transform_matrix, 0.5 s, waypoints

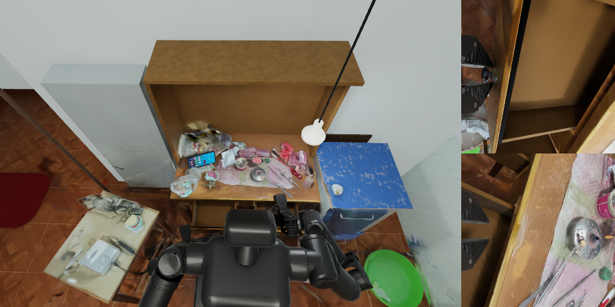R 308 -143 20, 53 24 -81, 34 -94 -6, 20. L 189 147 -72, 49 -50 -71, 0 -82 58, 20. Camera -128 31 1230, 54 3 -84, 3 -100 -2
right matrix: 0.775 0.337 0.535 0.308 0.239 -0.940 0.245 -0.143 0.585 -0.061 -0.809 0.020; gripper: 0.020
left matrix: 0.869 0.001 0.494 0.189 0.285 -0.818 -0.500 0.147 0.404 0.575 -0.711 -0.072; gripper: 0.020

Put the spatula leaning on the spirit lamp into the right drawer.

right matrix: 0.522 0.795 0.309 0.406 0.686 -0.606 0.403 -0.158 0.508 0.002 -0.862 0.046
left matrix: 0.869 0.002 0.494 0.189 0.286 -0.818 -0.500 0.147 0.403 0.576 -0.711 -0.072; gripper: 0.006
